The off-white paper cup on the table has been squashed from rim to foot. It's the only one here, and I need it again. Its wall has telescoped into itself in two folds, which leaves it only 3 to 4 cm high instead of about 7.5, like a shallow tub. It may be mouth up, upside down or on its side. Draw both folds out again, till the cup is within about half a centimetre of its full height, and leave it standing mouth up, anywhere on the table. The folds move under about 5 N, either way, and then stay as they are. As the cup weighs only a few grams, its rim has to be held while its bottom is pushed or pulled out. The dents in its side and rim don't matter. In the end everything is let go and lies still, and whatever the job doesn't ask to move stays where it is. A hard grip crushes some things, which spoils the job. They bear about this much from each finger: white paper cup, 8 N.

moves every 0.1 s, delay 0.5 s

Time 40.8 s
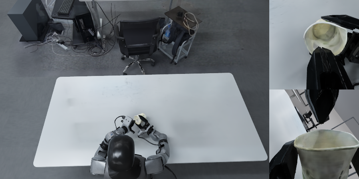C558 R503774361428482567542412523065e542758297 L499773355558547567579488440000e445766296

L497500497
L498501498
L499501499
hold
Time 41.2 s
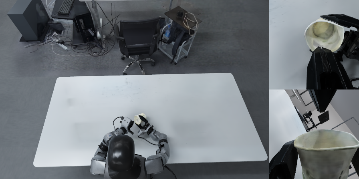C558 R503774361428482567542412523065e542758297 L497771353558547567579488440000e444766295

hold
hold
hold
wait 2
R509499495495500505500 L495498502498504499500
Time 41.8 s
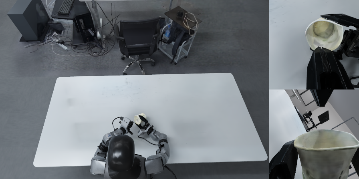C558 R503774361428482567542412523065e542758297 L496771352558547567579488440000e444766295

R517497491490500509500 L491496504496508498500
R523494487486499513500 L489494506494512497500
R525491488485499516500 L489494507493513496500
R524492488485500517500 L490494506492514496500
R524493489484500517500 L491494506492514495500
R521496489484500516500 L493493506492513494500
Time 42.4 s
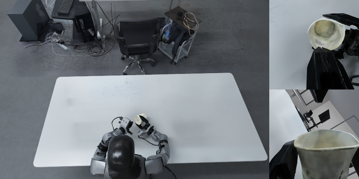C558 R503775360428483567543413524065e543758297 L496771352558547566579487440000e443766295

R519498491484500517500 L494494506492513495500
R517501492483500517500 L496495504493513495500
R516503492483500516500 L495496504493513496500
R514506493482500516500 L496497505495509497500
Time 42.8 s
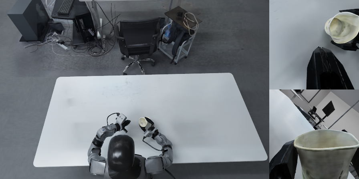C558 R513774355431486571557430543065e547759290 L491769353571550550566479428000e434760301

R512508494482500516500 L496497506497506498500
R510509495482500516500 L496497505
R509510495483500515500 L496496506
R505508497488500509500 L497495506
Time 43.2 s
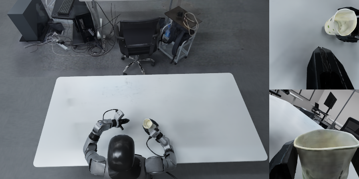C558 R520774352433489574569453555065e550758283 L489767354581550531551468420000e429753305

R504509497490500507500 L497495506
R503509497491499506500 L497495506
R504510497490500507500 L497495506
R502508497493500505500 L498496505
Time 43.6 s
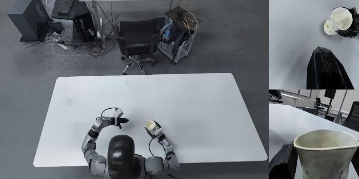C558 R525776350435493576575479562065e553757279 L489768354584549522543463418000e428750307

R502508497496500502500 L499497504
R501509498 L499498503
R502511498 L499498501
R501506499
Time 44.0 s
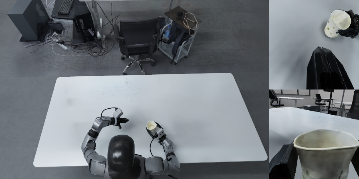C558 R526778350436495577577495564065e554756278 L488768354584549522543463418000e428750307

R502503500
hold
hold
hold
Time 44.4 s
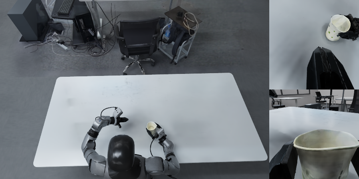C558 R526781349436497577577502564065e553757278 L488767355584549523544464418000e428750308

hold
hold
hold
hold
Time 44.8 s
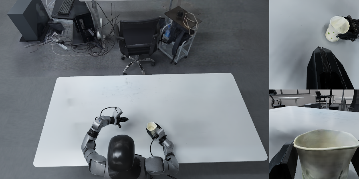C558 R527782349436497577577501564065e552757278 L488767355584549524544464418000e428750308

hold
R500500499500500500516
R500500499500500500516
R500500500500500500509
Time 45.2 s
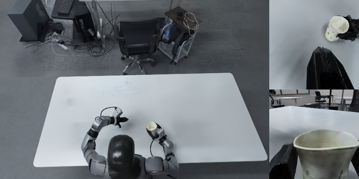C558 R527782349437497577577501563065e552757278 L488767355584549524544464418000e428750308

hold
hold
hold
R505500492
R510500485
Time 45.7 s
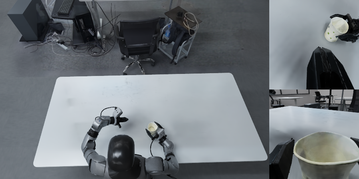C558 R527782349437497577577501563079e552757278 L488767355584549524544464418000e428750308

R515495481
R517490483
R515489485
R512490488
R511492491
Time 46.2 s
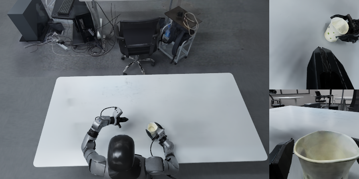C558 R527783348436498577577501564080e553757277 L488767355584549524544464418000e428750308

R510487492
R509482492
R506485495
R503492499
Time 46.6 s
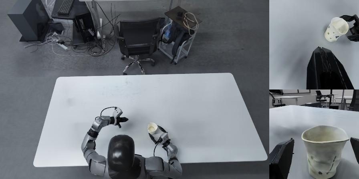C558 R532781341436498577577501564080e556754272 L488767355584549524544464418000e428750308

R503498501
R504500500
R504500500
R504500500
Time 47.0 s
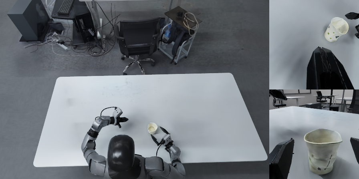C558 R535777338435498576576500565080e558751269 L488767355584549524544464418000e428750308

R503500500
R502500500
hold
hold
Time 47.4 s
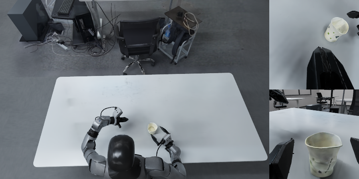C558 R535775338435497576576500565080e559750268 L488767355584549524544464418000e428750308

hold
hold
hold
hold
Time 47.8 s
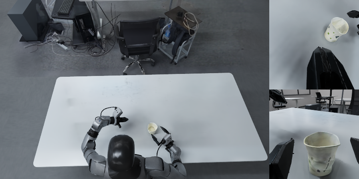C558 R536775338436497577577501564080e559750268 L488767355584549524544464418000e428750308

hold
hold
hold
hold
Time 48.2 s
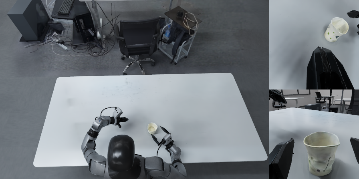C558 R536775338436497577577501564080e559750268 L488767355584549524544464418000e428750308

hold
hold
hold
hold
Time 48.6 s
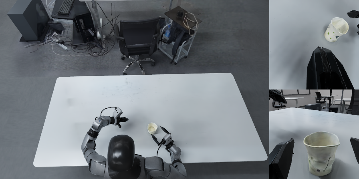C558 R536775338436497577577501564080e559750268 L488767355584549524544464418000e428750308

done
